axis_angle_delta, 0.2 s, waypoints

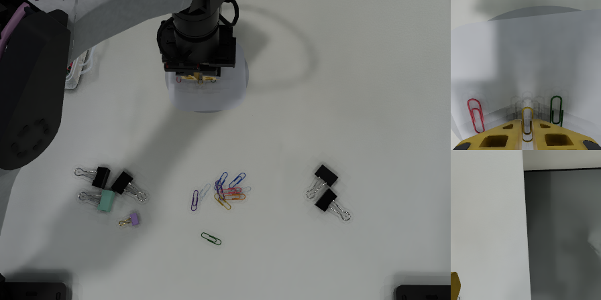R 277 -359 314, 46 -1 -89, 1 -100 1, 94. L 340 46 16, -2 2 -100, -2 -100 -2, 7. Camera -3 -3 695, 31 2 -95, 1 -100 -1

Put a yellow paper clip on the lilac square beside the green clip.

right position: 0.0 0.0 0.0; gripper: 9.4
left position: 0.4 -0.3 0.1; rotation: -0.50 -0.31 0.81 1.1; gripper: 0.3
